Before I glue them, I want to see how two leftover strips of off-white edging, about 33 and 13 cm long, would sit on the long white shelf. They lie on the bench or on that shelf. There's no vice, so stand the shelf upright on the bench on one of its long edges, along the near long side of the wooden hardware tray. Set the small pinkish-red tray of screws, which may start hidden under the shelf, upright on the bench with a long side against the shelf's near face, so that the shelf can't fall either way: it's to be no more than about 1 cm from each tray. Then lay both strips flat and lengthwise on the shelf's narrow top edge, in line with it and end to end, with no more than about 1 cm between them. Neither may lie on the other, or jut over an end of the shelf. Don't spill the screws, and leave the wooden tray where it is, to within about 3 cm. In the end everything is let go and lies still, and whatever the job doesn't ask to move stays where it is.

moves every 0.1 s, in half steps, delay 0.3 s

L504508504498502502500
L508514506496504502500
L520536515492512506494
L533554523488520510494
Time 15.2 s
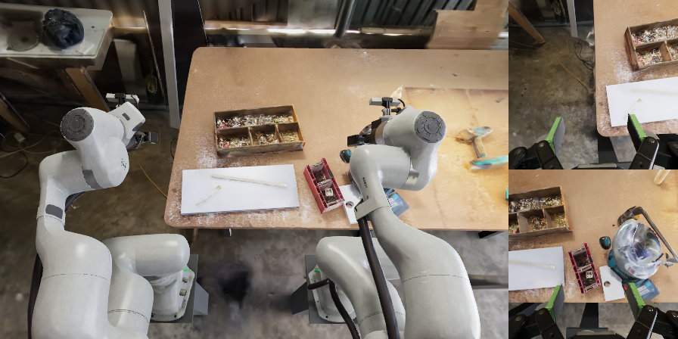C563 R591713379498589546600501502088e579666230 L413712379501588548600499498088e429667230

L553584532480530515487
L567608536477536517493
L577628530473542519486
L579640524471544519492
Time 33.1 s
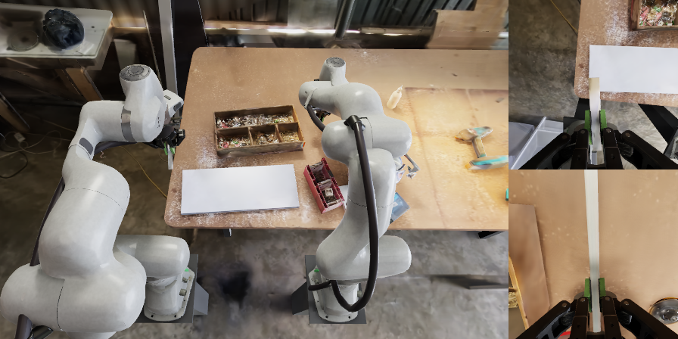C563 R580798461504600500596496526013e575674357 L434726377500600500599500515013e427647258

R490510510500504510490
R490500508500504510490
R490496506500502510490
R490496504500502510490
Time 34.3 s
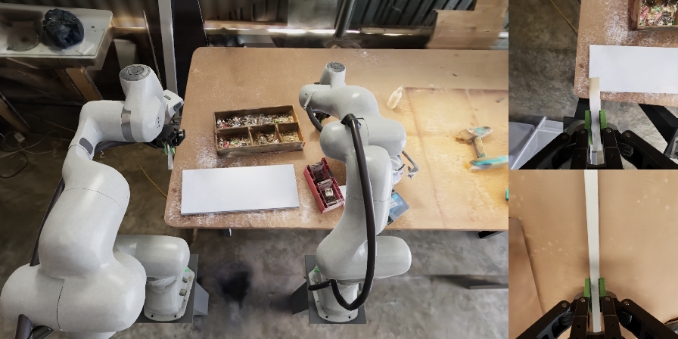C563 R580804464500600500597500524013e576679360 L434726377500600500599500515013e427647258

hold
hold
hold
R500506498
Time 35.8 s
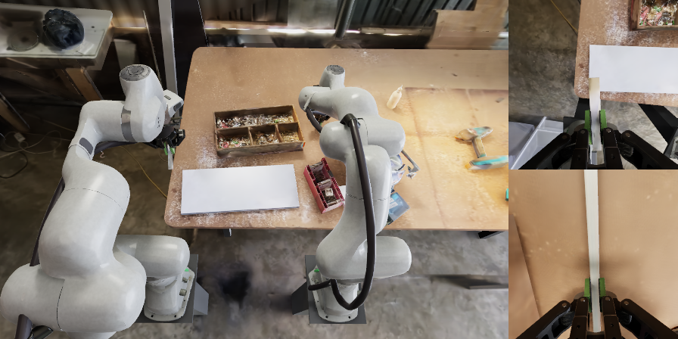C563 R580808463500600499597500525013e576681361 L434726377500600500599500515013e427647258

R500504506
R500502504
hold
hold
hold
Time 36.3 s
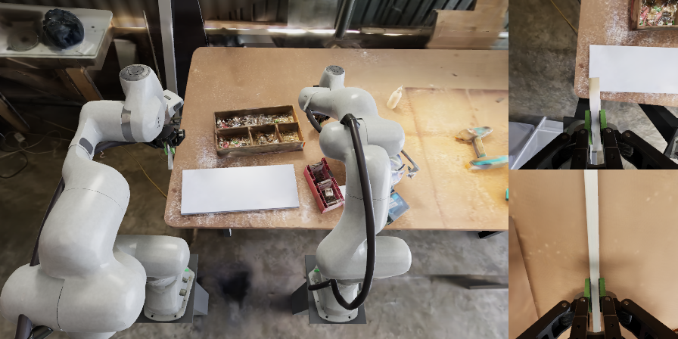C563 R580808464500600500597500525013e576682362 L434726377500600500599500515013e427647258

hold
R500500500500500500522
R500500500500500500522
R500498500500500500522
R500498500500500500513
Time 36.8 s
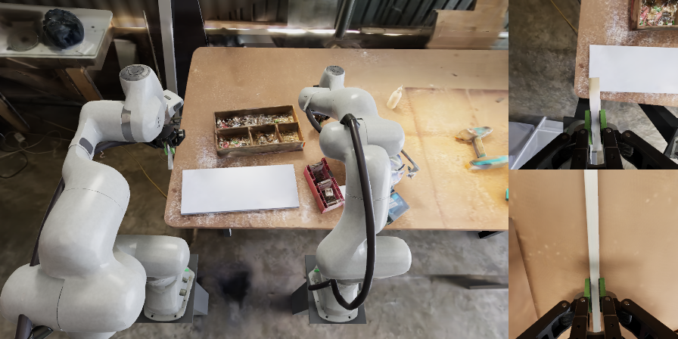C563 R580808464500600500597500525013e576682362 L434726377500600500599500515013e427647258

R500488498
R500478498
R500446496
R500416492
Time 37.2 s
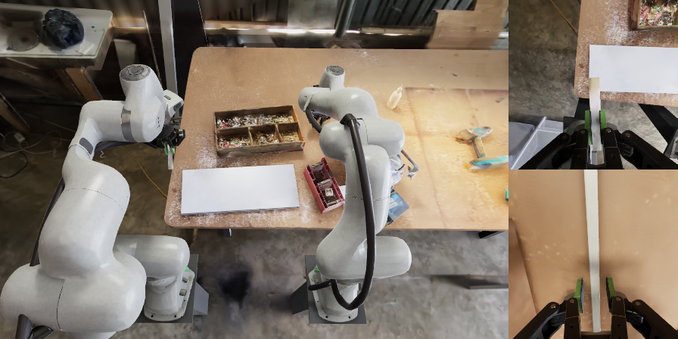C563 R580808464500600500597500525035e576681362 L434726377500600500599500515013e427647258

R487378464500502500500
R478352437502504500500
R449358396504506500500
R422374358504510500500
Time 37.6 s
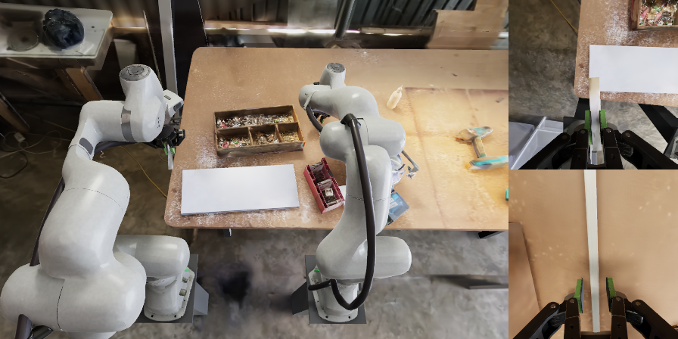C563 R579803466500600502597500525035e576679360 L434726377500600500599500515013e427647258

R393410335504512498500
R379440330506512498500
R371468334508512496510
R373484342508510496510
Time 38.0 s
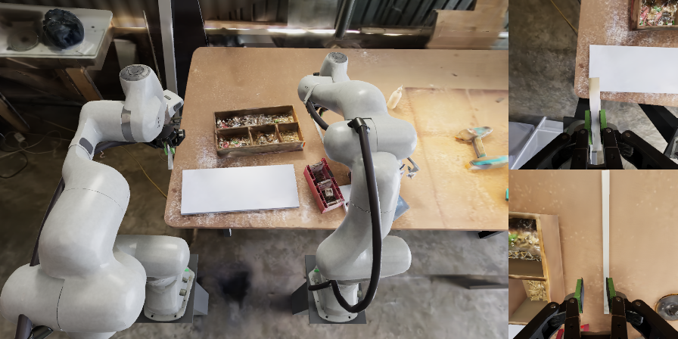C563 R569782457498600506597501523035e573664347 L434726377500600500599500515013e427647258

R373496354510510496515
R376502366510510496507
R374506376510510496511
R370510384510510496506
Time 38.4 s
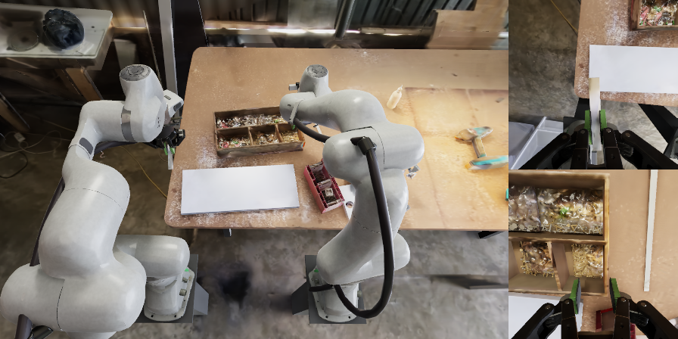C563 R546780437497599510598501519045e568653334 L434726377500600500599500515013e427647258

R367514396512510498511
R363518406512512498506
R366526422512512498510
R364532436514512500505
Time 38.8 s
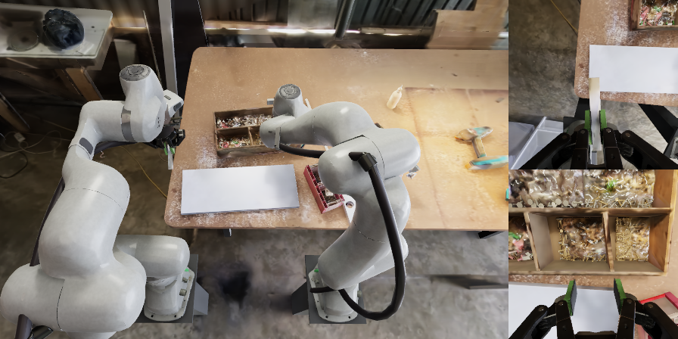C563 R522783422497599514599501515056e563650327 L434726377500600500599500515013e427647258

R379546458512510500500
R391558475512508500500
R422564498510508498500
R442566516508506496500
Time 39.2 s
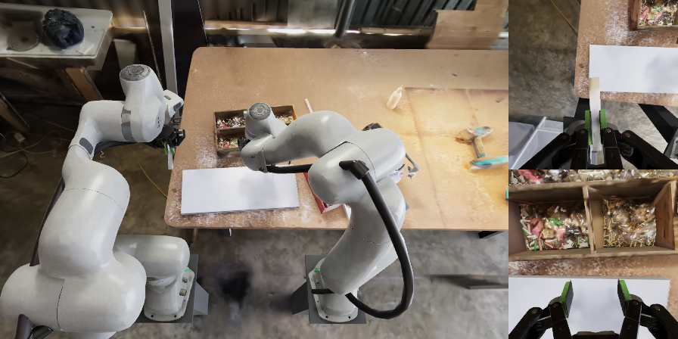C563 R499786411497598520599501511066e555652325 L434726377500600500599500515013e427647258

R469554523506506496500
R487542524506504496500
R497522520506504496500
R502508512506502496500
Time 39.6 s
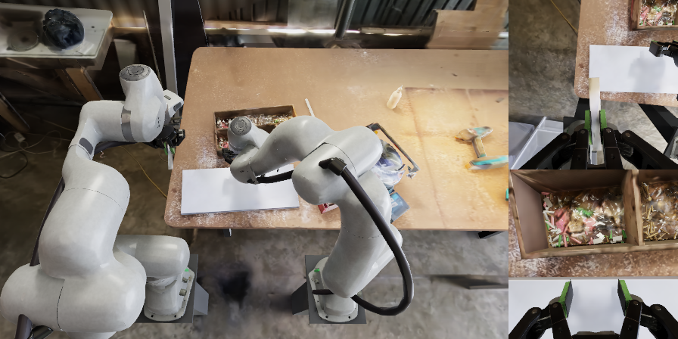C563 R488795409496597522600502509066e548656329 L434726377500600500599500515013e427647258

R504500506506502496500
R504496502504502496500
R504496502504502496500
R504498502504502496500
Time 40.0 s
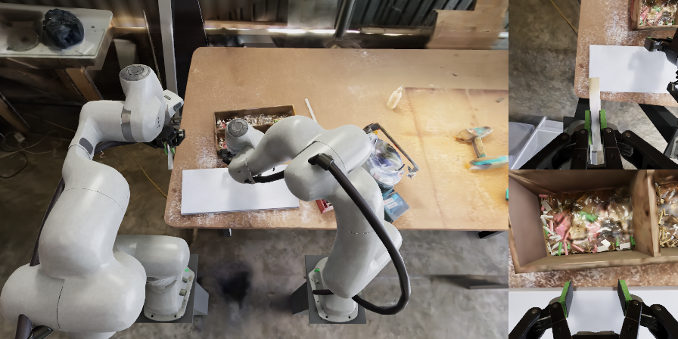C563 R487799411497597523600501508066e545659331 L434726377500600500599500515013e427647258

R504498500
R504498498
R504498498
R504500498
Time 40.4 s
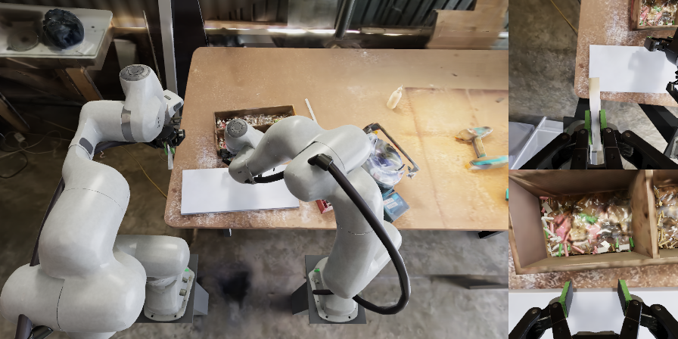C563 R487798412498597524600500508066e545659331 L434726377500600500599500515013e427647258

R504500498
R504500498
hold
hold
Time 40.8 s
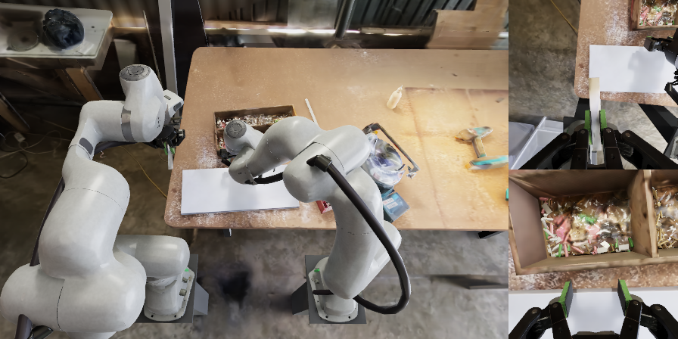C563 R487798412498597525600500507066e544659331 L434726377500600500599500515013e427647258

hold
R500516498
R500536498
R498548498
R496558500502500502500
R494550502
R492542506
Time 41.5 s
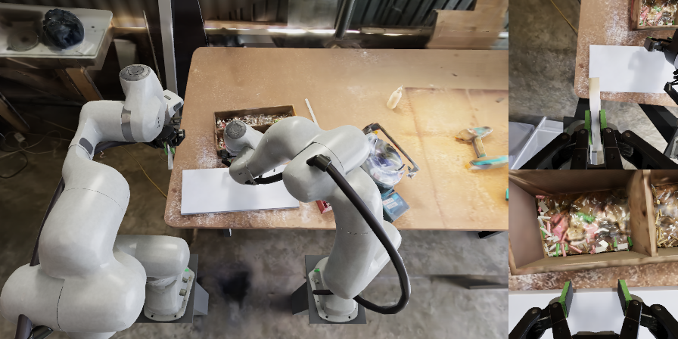C563 R488801411500597524600498507066e543660332 L434726377500600500599500515013e427647258

R492530504
R492520502
R490512496
R492508490
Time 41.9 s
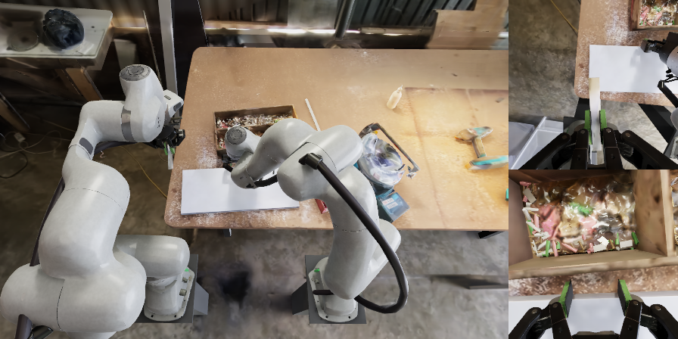C563 R488807410500597524600499507066e541663333 L434726377500600500599500515013e427647258

R493508482
R497508476
R501508464
R505506454
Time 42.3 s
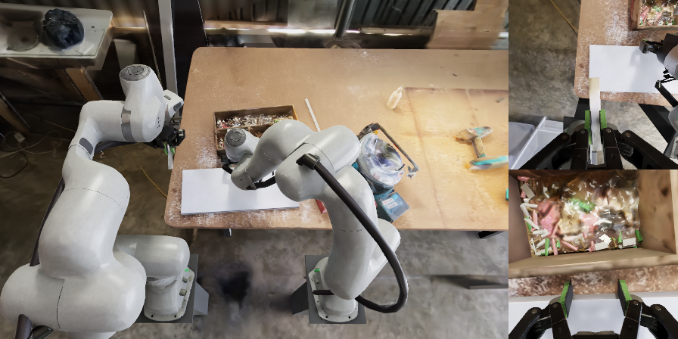C563 R487808409500597525600498507066e540664333 L434726377500600500599500515013e427647258

R506504438
R509504418
R511502402
R515498395
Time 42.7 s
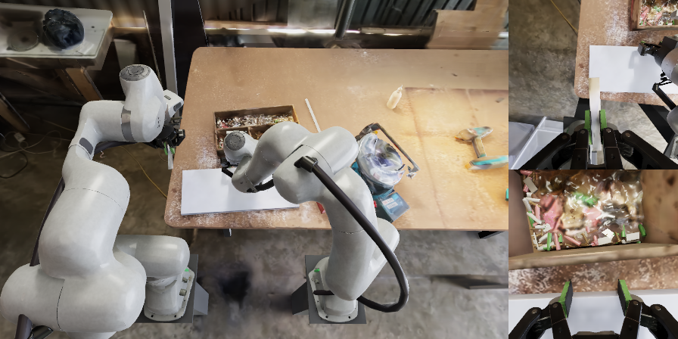C563 R487809407499596526600499507066e539663331 L434726377500600500599500515013e427647258

R517496395
R519494397
R518492421
R516492427
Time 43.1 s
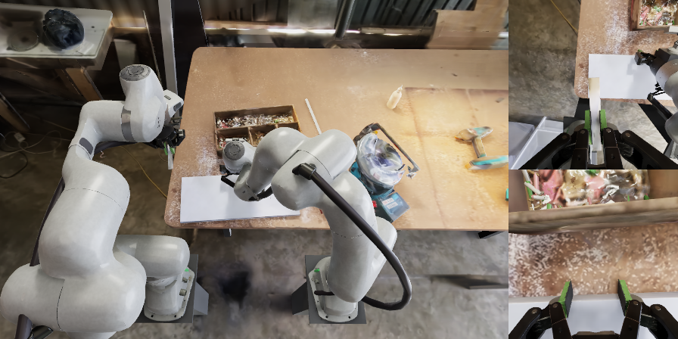C563 R487810397500596526600498507066e537662327 L434726377500600500599500515013e427647258

R516492433
R514492436
R514492444
R512494446
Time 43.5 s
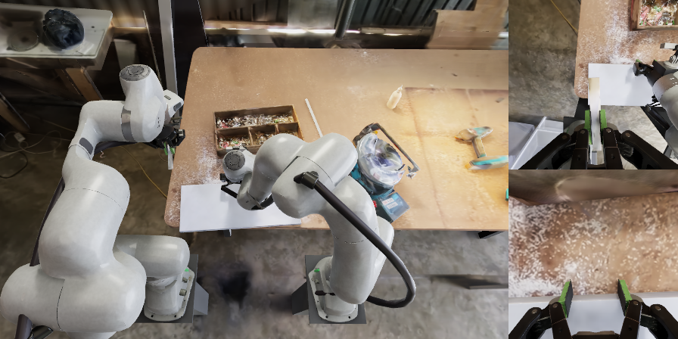C563 R488810389500596526600498507066e537659323 L434726377500600500599500515013e427647258

R512494450
R513494452
R513494452
R513494454
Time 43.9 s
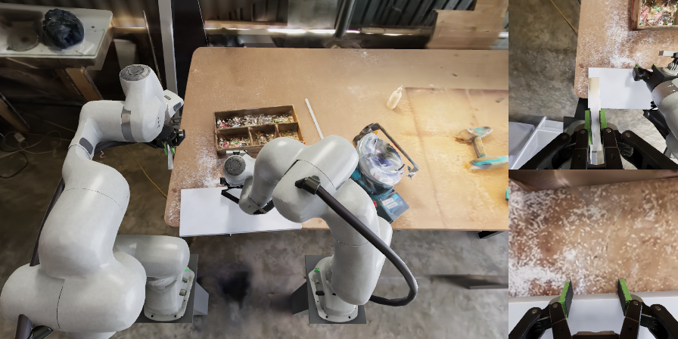C563 R488809385500596527600498507066e537658320 L434726377500600500599500515013e427647258

R513494454
R511496454
R511496458
R511496462
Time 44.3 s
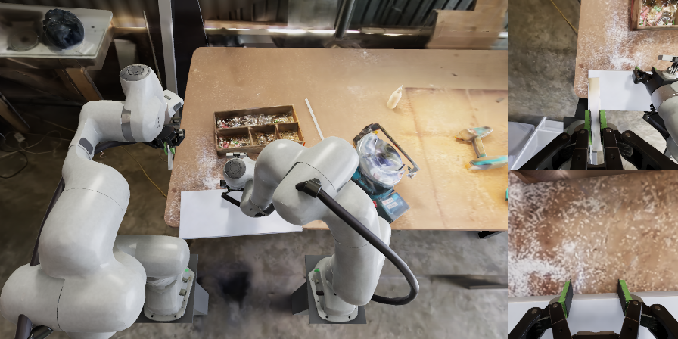C563 R488809383500596527600498507066e537658319 L434726377500600500599500515013e427647258

R511496466
R511496470
R509494470
R509494470
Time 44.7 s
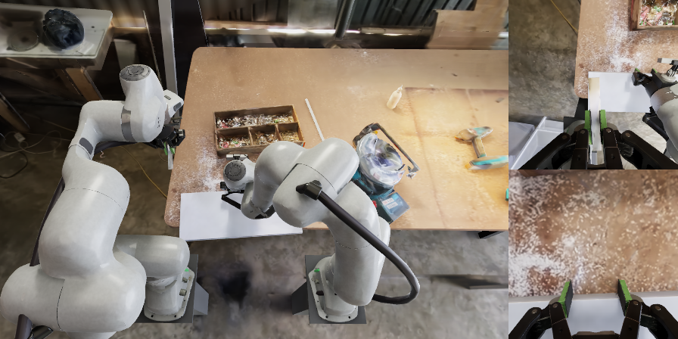C563 R488809381500596527600498507066e537657318 L434726377500600500599500515013e427647258

R509494474
R507496480
R504496490
hold
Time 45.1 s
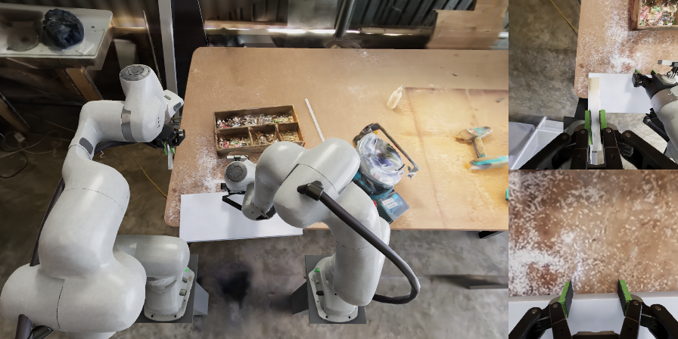C563 R489809378499597526600499507066e537657317 L434726377500600500599500515013e427647258

hold
R498500504
R498500504
R498500504
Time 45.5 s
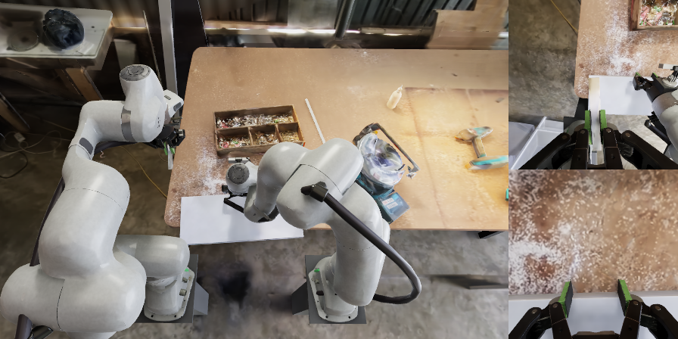C563 R490809377499597525600500507066e538655316 L434726377500600500599500515013e427647258

R498500504
R498500504
R498500504
R498500504
R498500504
R498500504
R498500504
R498500504
R498500504
R498500504
R498500504
R498490504
R498480504
R500452502502498500500
R502426500504494500500
R513402476516480494500
R525390451528466489500
R534404421534462487500
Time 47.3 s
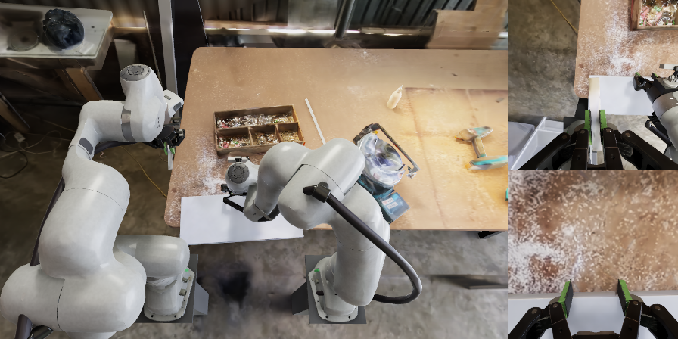C563 R488805378497596526600501508066e541653314 L434726377500600500599500515013e427647258

R528434423526474489500
R527446415528472489500
R527456413533466483500
R527458407541462481500
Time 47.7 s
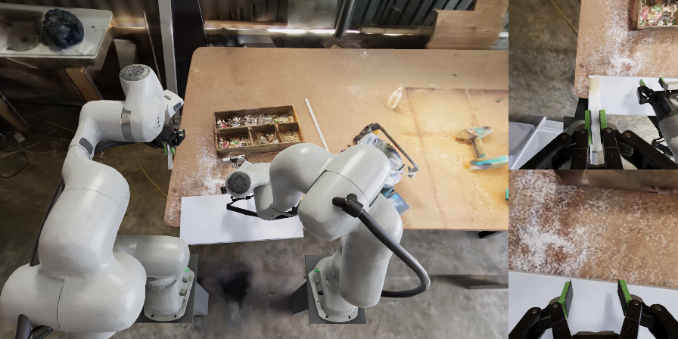C563 R490793373497592539597493524066e550647308 L434726377500600500599500515013e427647258

R523458389543460477500
R518458377545460475500
R514462368547460473500
R510466364549460470500
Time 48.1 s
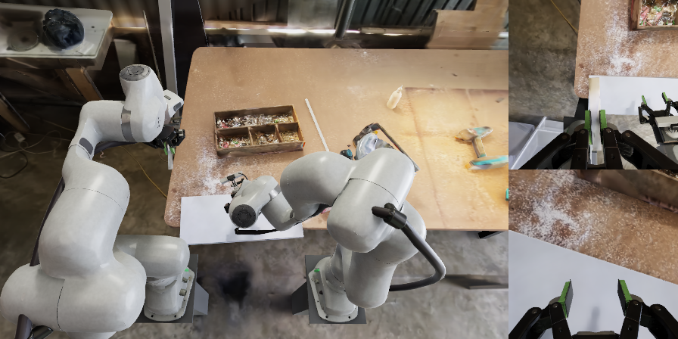C563 R494788357496583556587475542066e561643301 L434726377500600500599500515013e427647258

R506478370549464468500
R504492378549468464500
R501508398549472460500
R499528416549474454500
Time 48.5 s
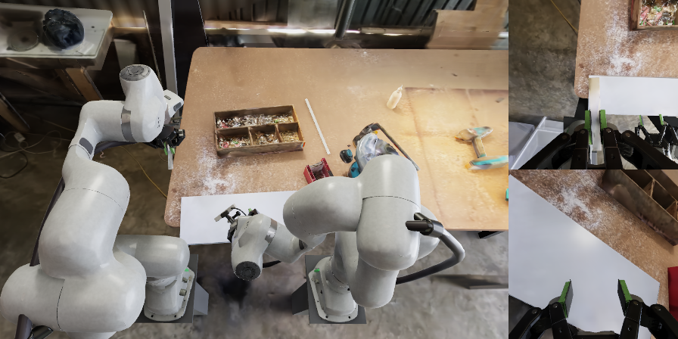C563 R495784339494570572573454551066e565641295 L434726377500600500599500515013e427647258

R494542436549478450500
R488552446550482448500
R487562456552486444500
R489566460552488444500
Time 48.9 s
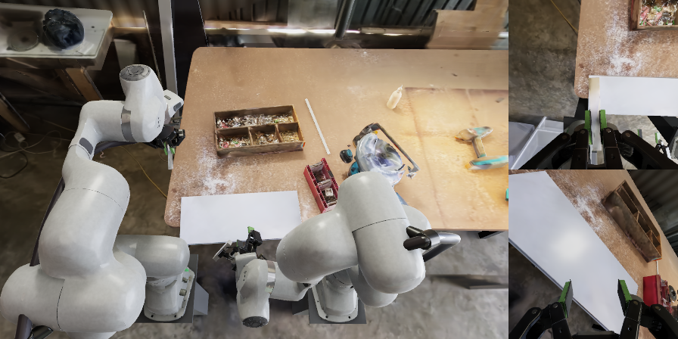C563 R496782321489549587552428547066e555644284 L434726377500600500599500515013e427647258

R491572468550490444500
R495576474548494446500
R500578486545498453500
R500578494541500459500
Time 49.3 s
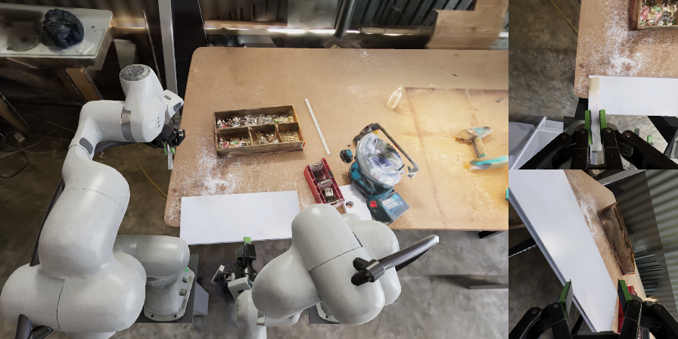C563 R494788316489528595527409530066e536655271 L434726377500600500599500515013e427647258

R502576502533502467500
R504572510525504473500
R504556510517506481500
R502540510512506488500
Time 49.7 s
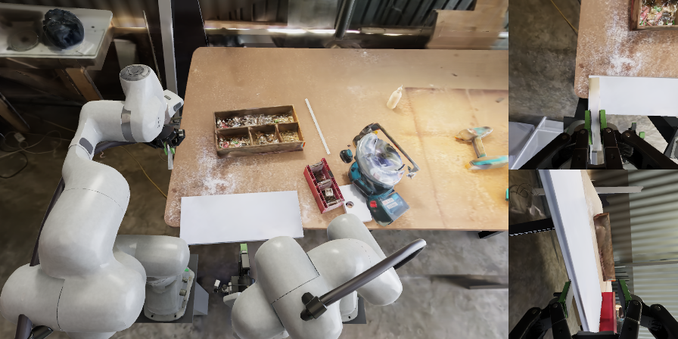C563 R493796315489513598509401514066e523670262 L434726377500600500599500515013e427647258

R502522506508506492500
R502510504506506494500
R504504502506504496500
R506502502506504496500
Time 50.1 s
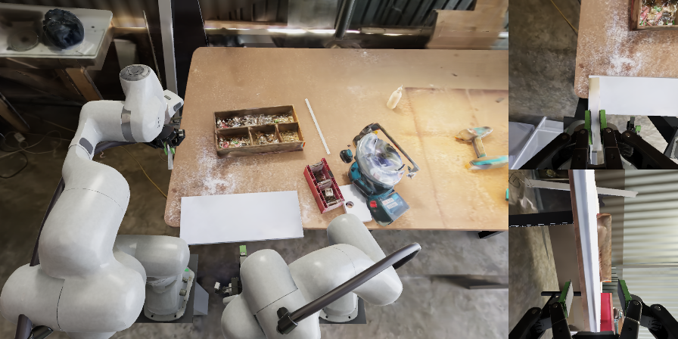C563 R493805317490507599501400507066e516681259 L434726377500600500599500515013e427647258

R508502502506504496500
R508504502506504496500
R508504502504504496500
R506506500
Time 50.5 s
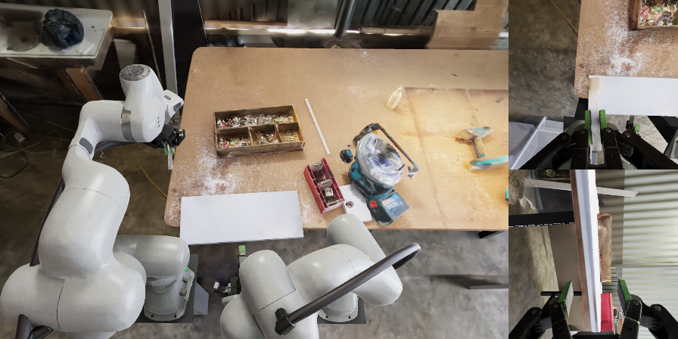C563 R493805317490507599501400507066e515682258 L434726377500600500599500515013e427647258

R504504498
hold
hold
hold
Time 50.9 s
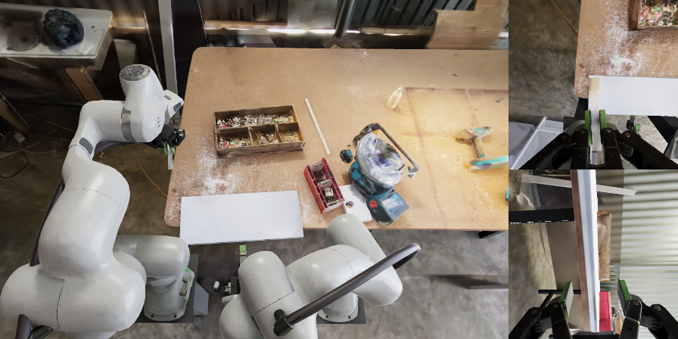C563 R494805317492505600500400505066e515683258 L434726377500600500599500515013e427647258

hold
hold
hold
hold
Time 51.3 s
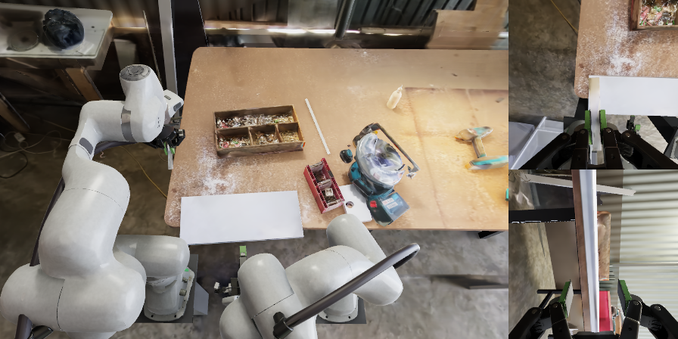C563 R494806317492505600500400505066e515684257 L434726377500600500599500515013e427647258

hold
R500498514500500500492
R499498528500500500492
R497498548500500500485
R498500560498500500492
R498506564496498498493
R500508552496496498500
R499508546494494498495
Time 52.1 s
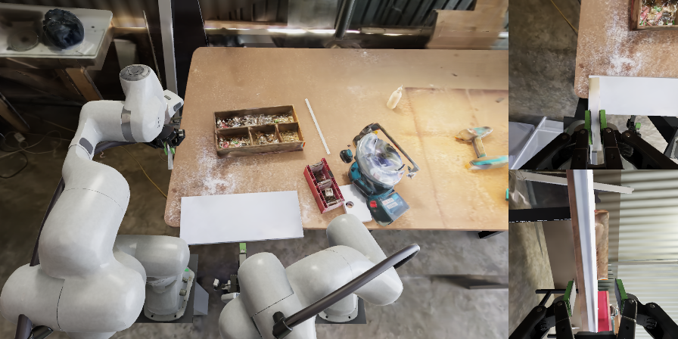C563 R494804321494503600501400503052e514684258 L434726377500600500599500515013e427647258

R499508538494494498495
R499508532494492498495
R499508530494494500500
R501508528494494500500
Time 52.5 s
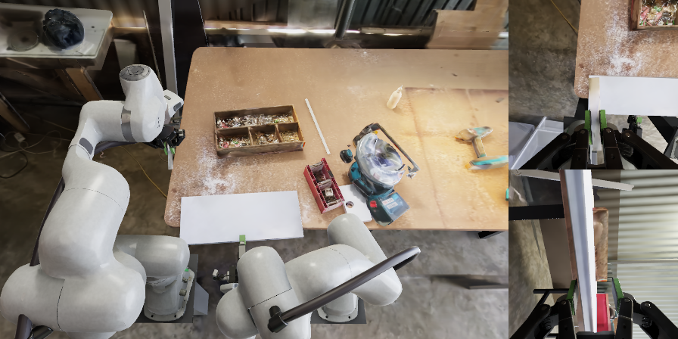C563 R493804327495502600500400502049e513684261 L434726377500600500599500515013e427647258

R501508522494494500500
R501508522494492500500
R501506524494492500500
R501506522494494500500
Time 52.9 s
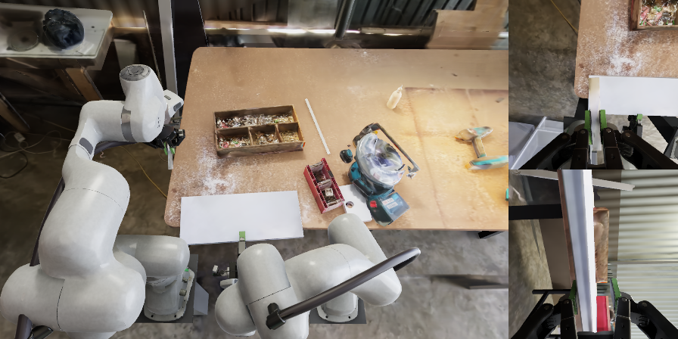C563 R493804331495503600499400503046e512684262 L434726377500600500599500515013e427647258

R501506518494494502500
R500508512494494502500
R500508510494494502490
R500508508494494502490
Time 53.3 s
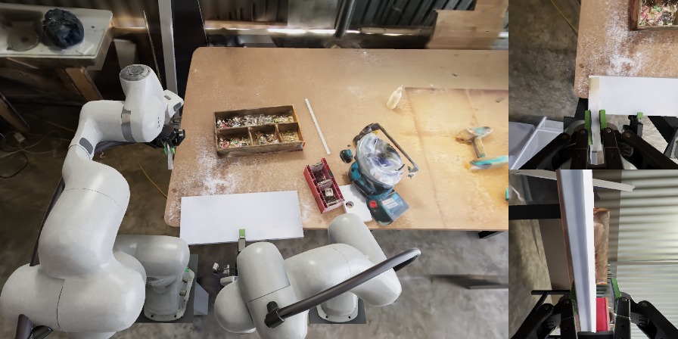C563 R493804333495502600499400502046e512684263 L434726377500600500599500515013e427647258

R500508508494494502480
R502500508496494502489
R504498506498496502464
R502490504500498502474
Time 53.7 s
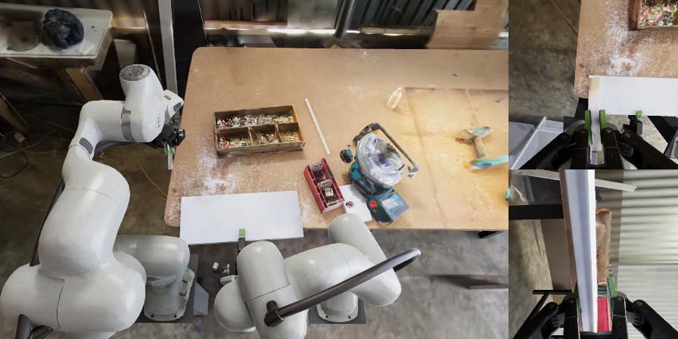C563 R493805334494504600498400504036e512684264 L434726377500600500599500515013e427647258

R502488500502500502475
R500488500502500502484
R500488498502500502484
R500488498502500502484
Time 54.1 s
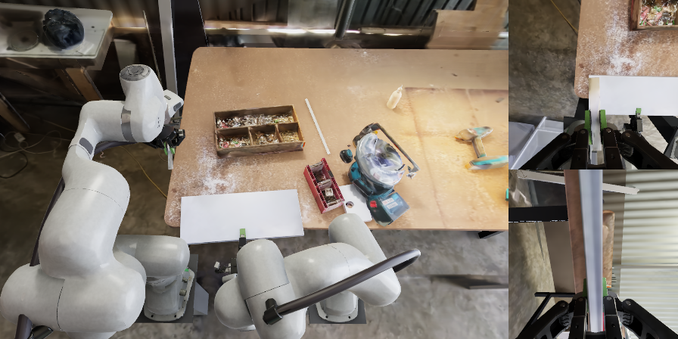C563 R493807334492506600499400506017e511684264 L434726377500600500599500515013e427647258

R500488498
R500488498
R500488498
R498490500
R498490500
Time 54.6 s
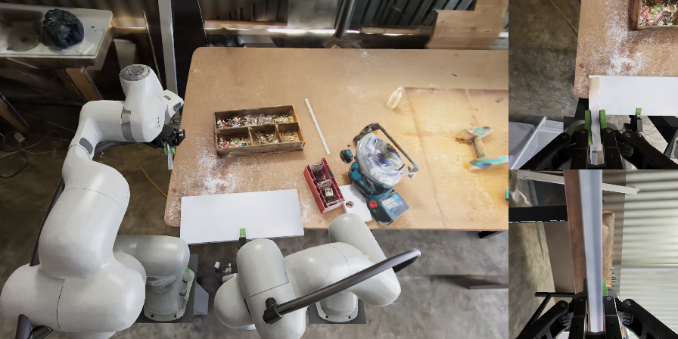C563 R493807334492506600499400506017e511683265 L434726377500600500599500515013e427647258

R498492500
R498494500
hold
hold
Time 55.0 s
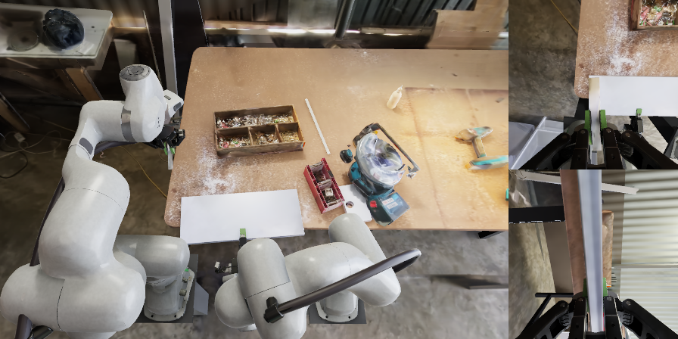C563 R493806334492505600500400505017e512683265 L434726377500600500599500515013e427647258

hold
hold
hold
hold
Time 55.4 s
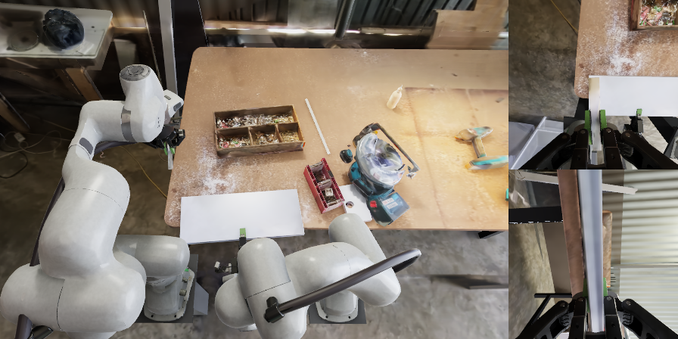C563 R493805334492505600500400505017e512682265 L434726377500600500599500515013e427647258

R498494500
R498488500
R498468502
R498448504
R495422518492500496490
R493398534486500494490
R486386560474500493490
R485382583462500493490
R485390595454502491490
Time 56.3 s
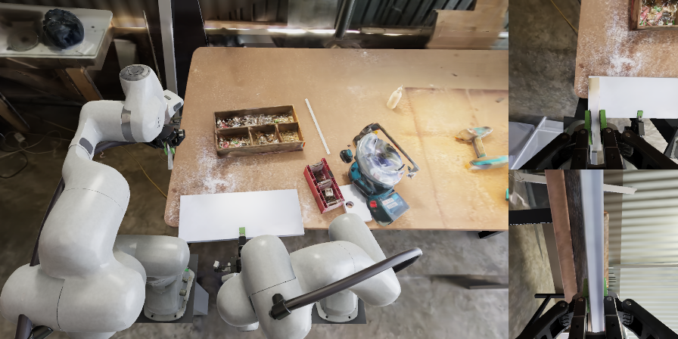C563 R492799335491507599501400507017e517674269 L434726377500600500599500515013e427647258

R489398596450502492490
R489406590450500494490
R483412585452496495490
R477414583454494495490
